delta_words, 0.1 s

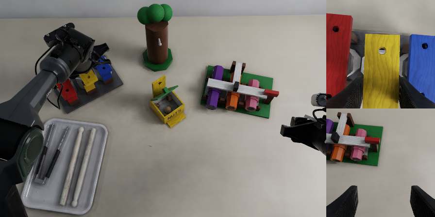R 332 636 251, 6 78 63, 99 2 -11, 58. L -233 731 462, -21 92 33, 82 -1 57, 38. Camera 856, 0 91 41, 100 0 0

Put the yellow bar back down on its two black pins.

R right 0 tipaway 0 open 1 L left 7 up 2 away 10 cw 2 tipleft 1 close 11
